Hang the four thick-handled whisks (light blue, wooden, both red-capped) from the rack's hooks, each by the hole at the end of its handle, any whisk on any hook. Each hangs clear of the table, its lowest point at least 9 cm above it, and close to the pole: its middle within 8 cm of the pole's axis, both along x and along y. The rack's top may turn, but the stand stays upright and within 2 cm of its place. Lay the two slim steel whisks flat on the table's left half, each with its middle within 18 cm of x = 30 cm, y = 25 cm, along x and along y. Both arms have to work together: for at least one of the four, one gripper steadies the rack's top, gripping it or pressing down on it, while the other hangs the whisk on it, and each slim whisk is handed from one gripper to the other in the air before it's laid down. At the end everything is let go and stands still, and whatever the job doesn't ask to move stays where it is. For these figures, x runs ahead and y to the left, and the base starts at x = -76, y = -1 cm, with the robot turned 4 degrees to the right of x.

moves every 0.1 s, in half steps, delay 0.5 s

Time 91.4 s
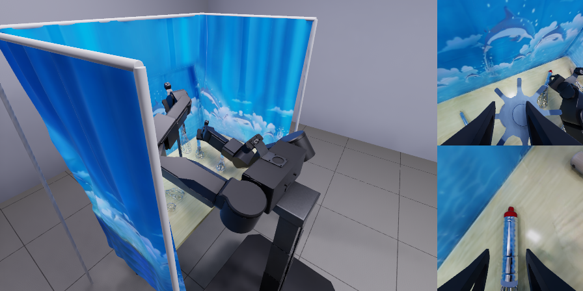C533 R464697569464574557593536512042e539677498 L437611501458567562582498558036e441593400

R502504512493504504500 L519472508504490505500
R501502507495502504500 L511474507504486505500
L506478501504476505500
L512478505502482506500
L516478507502492506500
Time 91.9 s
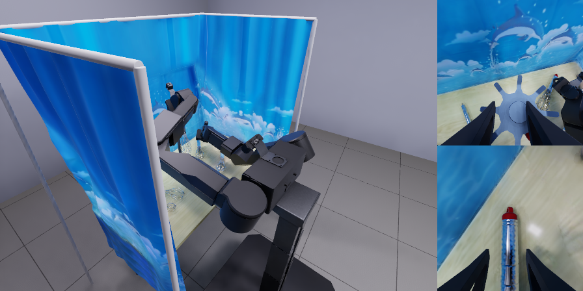C533 R463701570464577552592537510042e538675499 L438611500450567556574499567036e445590404

L508480504502496506500
L505478503502500506500
L511476504504502505500
L511474504504504505500
L511474504504504505500
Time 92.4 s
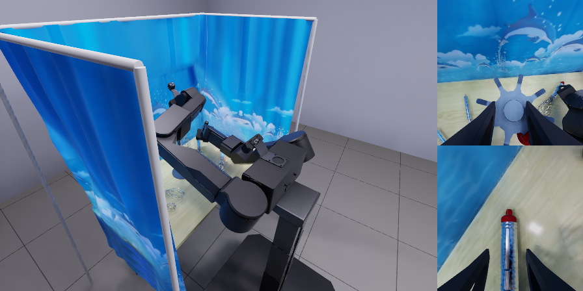C533 R464701571463578551592538508042e538674500 L439612501441567546561499579036e451587410

L511474504504504505500
L511474504504504505500
L513480503
L510488502
L505496503
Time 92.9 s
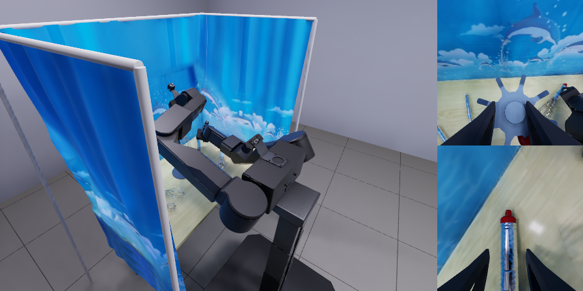C533 R464701572463578550592539508042e538673500 L439612500440567545560500580036e452586411

L504496502
hold
hold
hold
hold
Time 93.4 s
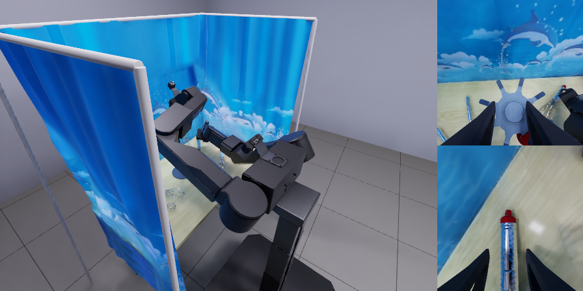C533 R464701572463578550592539508042e538673500 L439610501439565546560500580036e452585411

hold
R500502500
R497506500 L503500500
R496510501
R493514498 L503502500
R493514495499498498500
R492514494
R491514495 L503502500
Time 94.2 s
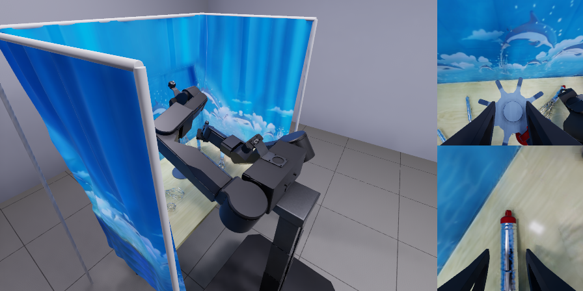C533 R464701572463578551592539508042e538673500 L439610501439565546560500580036e453585411

R491512495 L503504500
R491512495 L503504500
R489514493 L503504500500500497500
R488512492 L503504500
R485514489 L503506500
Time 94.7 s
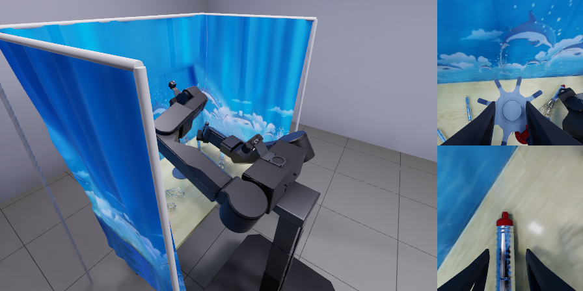C533 R464704573464578551592538508042e537673500 L440610501439565546561500580036e453585411

R481514487 L503508500
R483514486 L502508499
R484514487 L502508499
R485514489 L500510500
R485512489 L500514500
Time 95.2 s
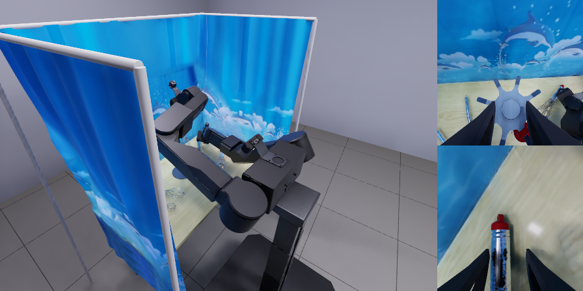C533 R464707574464578552592538507042e537672500 L440609501440565547561499580036e453585411

R484510487 L500518500
R486508486 L500522500
R489508486 L498524501
R489508486 L497524500
R489508486 L497524500
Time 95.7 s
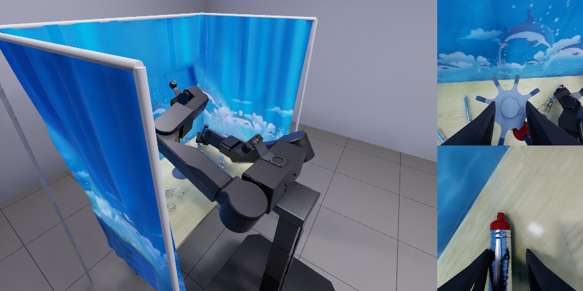C533 R463709574464578552592538507042e536672500 L441609501439564547561499580036e453585411

R489508486 L497524500
R491508486 L496522498
R495506491 L496520498
R500500500 L500500500500500500500
hold
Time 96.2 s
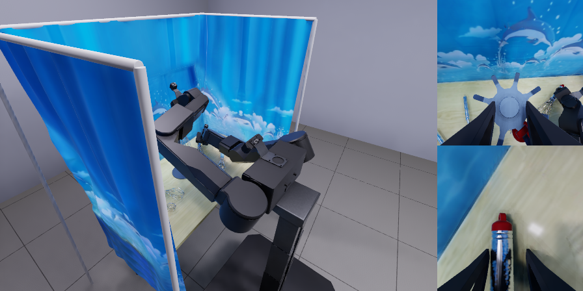C533 R462709574464578552592538507042e536672500 L441612501440564547561499579036e452586412

hold
R503502500
R503502500
L497502500
L496502498
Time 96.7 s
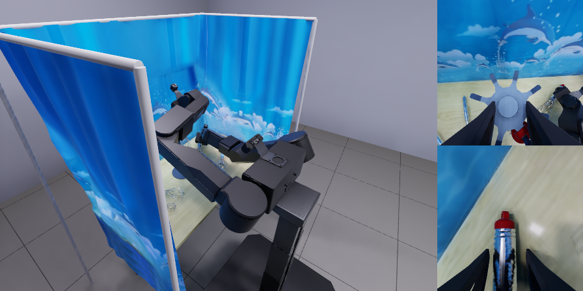C533 R461709574463578551592538508042e535672500 L441613501439564547561499579036e452587412

L495504497
L495506497497500500500
L495512497
L495514497
L496516498
L496522498
L496522498
L500500500500500500500
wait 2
L495504497
R501500502503502500460 L496504498500500500484
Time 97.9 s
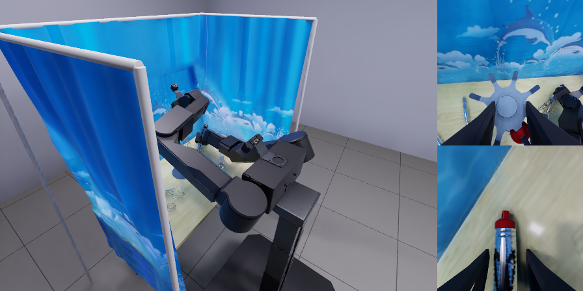C533 R461709573463578551592538508042e535671500 L442613501439563548562500579036e452588412

R500500500503502500460 L496502498500500500484
R498496501501500502472 L499504498500500500490
R498496501500500500476 L499504498499500498495
R498498501500500500476 L500504500499500498495
R500500500500500500476 L499502498500500500495
L499502498500500500505
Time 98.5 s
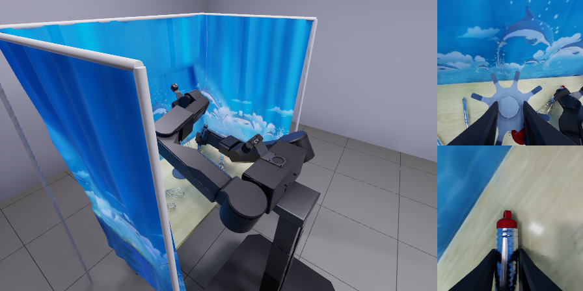C533 R461709573463578551592538508025e535671500 L441613501439562548561500579025e452588412

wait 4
R500490500 L500504500500502500500
R500482500 L498502501500506500500
R496464495503498503490 L497504503499516498500
R496446493504494505490 L496504501499520498500
R494426484506488513490 L492504499500524500500
R497426471506484516490 L492504499500528500500
R506432464506480521490 L492506496500528497500
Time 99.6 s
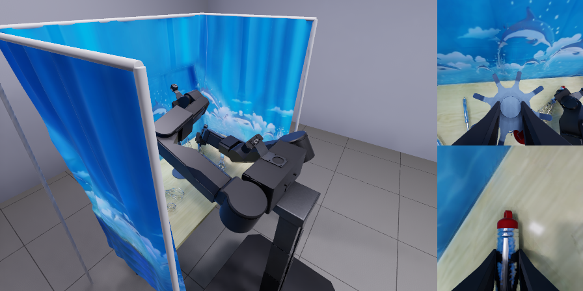C533 R461709573463578550592538507025e535672500 L441613501439562549562500578025e451588411

R508428462510478525490 L493504498500526497500
R507446476508486519490 L496504498500516497500
R506450472505486519490 L499504498500516497500
R507444461502480524490 L501502502499524498500
R513452474505486519490 L495504497500516497500
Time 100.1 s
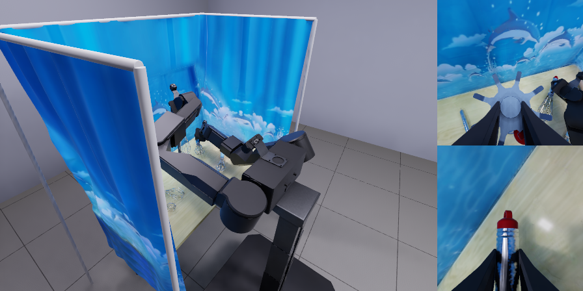C533 R459696567451575545587547515025e538676498 L440613502450562561578501563025e444593405

R515456475505488519490 L495504497500516497500
R509446464503480523490 L501502502499524498500
R511454473504486517490 L493504498500514497500
R518456475504488517490 L493504501500514497500e488522489
R521448462502484522490 L500502503499522498500e487524487
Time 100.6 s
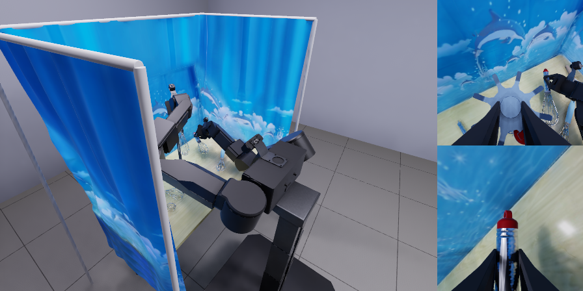C533 R459683556431562536572562531025e545684495 L439613502464562569589500546025e438597397

R525458467502488519490 L493506501499516496500
R528454467504488520490 L489504499500514497500
R530450458502484522490 L493502501500518497500
R531450456502486519490 L490504500500516497500
R531448456504486520490 L490504500499514498500
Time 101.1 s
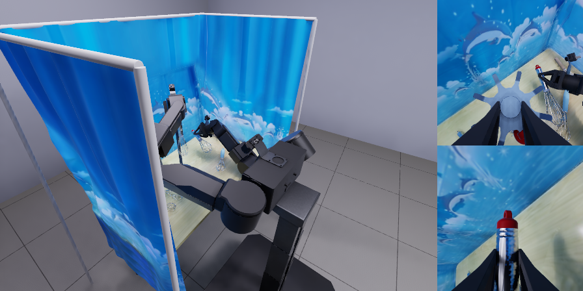C533 R459674548418551525557572540025e549688493 L441612502476562575596501529025e436600393

R532446453502484522490 L490504500499516498500
R536450453502486522490 L490502500499516496500
R536450453502486522490 L487502500499516496500
R534448447502484522490e529512497 L490504500500516497500
R530448448502484522490e530508502 L487504500499516498500
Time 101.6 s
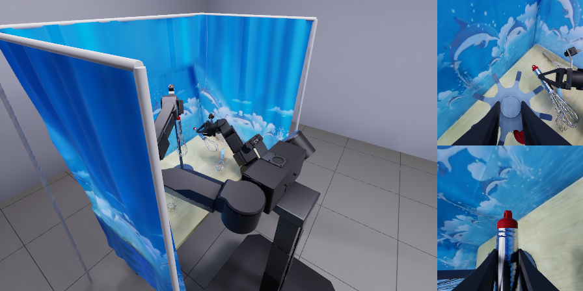C533 R465664537408536513538580546025e553693489 L441612501490562578599501512025e434604390

R532454451504484517490 L487504500497518497500
R534452449502484519490 L486504501499516496500
R531454456502486519490 L487504503499514496500
R522450451503482523490e517504502 L488504502499518498500
R509446444501478527490e510500502 L491502505499522498500
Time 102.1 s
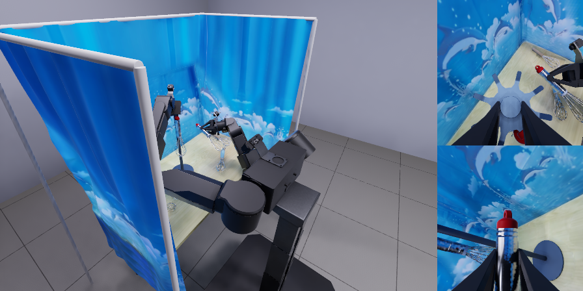C533 R473650524401515497512586550025e557697485 L442612501505562578600502491025e433605389

R504472463503486513490 L488504507497512497500
R489472465501484514490 L489502509499514496500
R476460458502476522490 L495502504499524498500e510508531
R463456455500472526490e470488504 L488504507497524497500
R454454460500472526490e465480511 L488506510499524496500
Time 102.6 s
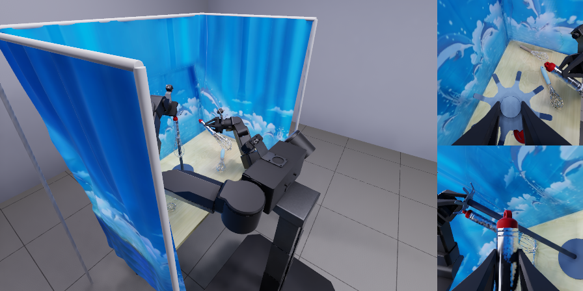C533 R478638513402498483489586550025e559698485 L441612500519562576597502474025e433606389

R467478475502482512490 L486504511499510496500
R471480480499484511490 L484504508497504497500
R472474472500480516490 L490502500497510500500
R467470470500480516490e471482508 L488504505497508500500
R476482481501488507490e490484516 L489502506
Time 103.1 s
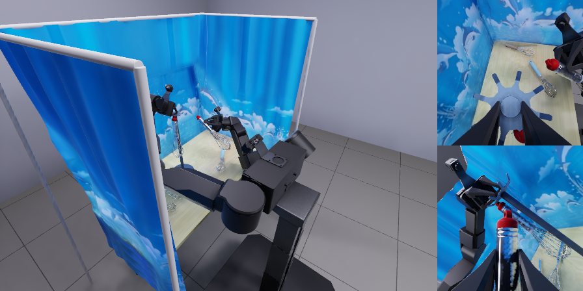C533 R475629504408480465464580547025e556698484 L442612500536563569588502452025e435606395

R479492484503490503490 L488502505497500500500
R484486487501490507490 L491502502e510478510
R483482486501490507490 L491502505497500500500e510476510
R483486483502492506490e492488512 L490504500
R483488480499490506490e495488512 L490502503
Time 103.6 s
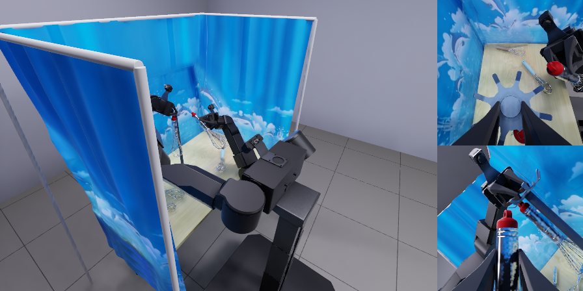C533 R470623499418468453447574541025e550695485 L442613501544562565582501443025e438605401

R487494487501494502490 L491502502
R489492493503496503490 L491502502
R488488489504494505490 L490500500e507482502
R487488487501492504490 L492500499e507482502
R491492492 L492504499
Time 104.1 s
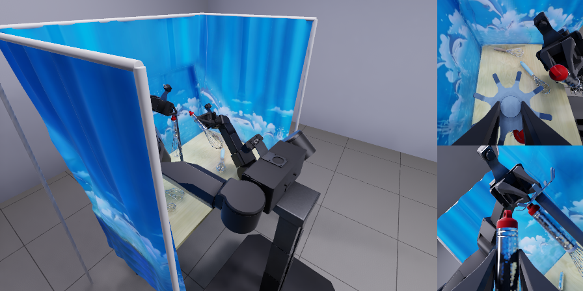C533 R467620495424463447440570537025e548693486 L442613501547561564581500441025e440603403

R491496492e499494508
R494496492e502494509
R494498492
R496496495
R496496495
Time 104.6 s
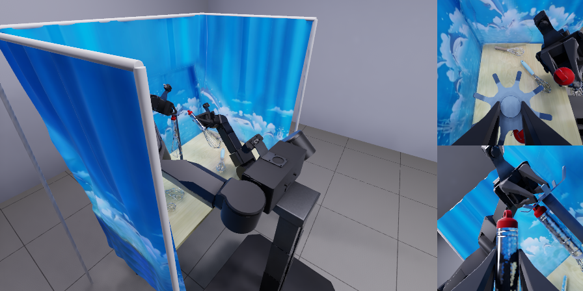C533 R466619496426461446437568537025e547692487 L441613502546562564581500441025e440601403

R497498497
hold
hold
hold
hold
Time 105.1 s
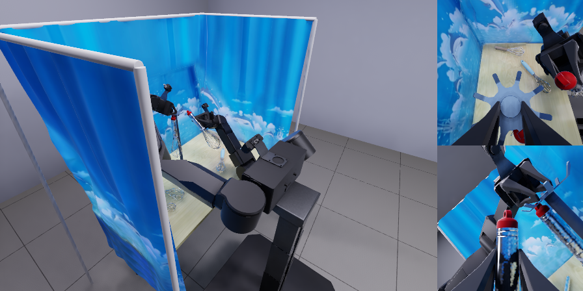C533 R465618494427461444436568536025e546692487 L441613502546562564581500442025e440601403

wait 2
R498498501
R495494504
R491492508
R489492509
R491496508
R491500505
R489502506e503492510
R488504505e505494509
R490508503
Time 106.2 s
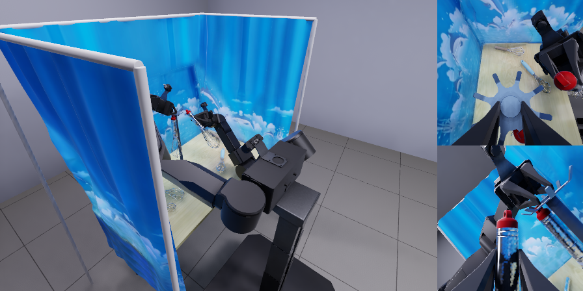C533 R464617495427461444436568536025e545690488 L441613502546562564581500442025e440601403

R491508502
R493508501
R496504498
R497504497
R497502497
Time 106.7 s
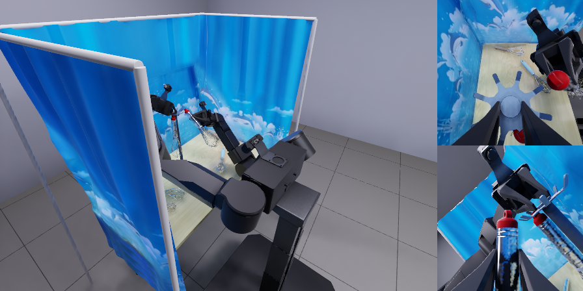C533 R462617496427461444436568536025e545689490 L441613502546562564581500442025e440601403

R497502497
R497502497
R497502497
hold
R496504498
R496506498
R494508499
R494510499
R492512499
R490512498
R490512498
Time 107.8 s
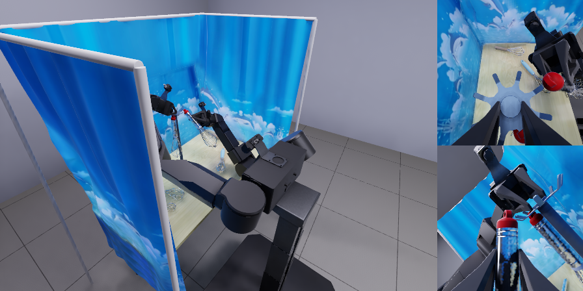C533 R461618497427461444436568536025e545689490 L441613502546562564581500442025e440601403

R490512498
R490512498
R487514497
R486514499
R483516498
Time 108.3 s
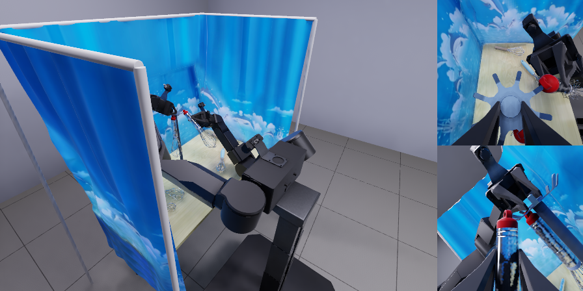C533 R460619497427461444436568537025e545689490 L441613502546562564581500442025e440601403

R486518499
R486516499498500494490
R489516499498500494490
R489516499498500494490
R489514499 L504502499
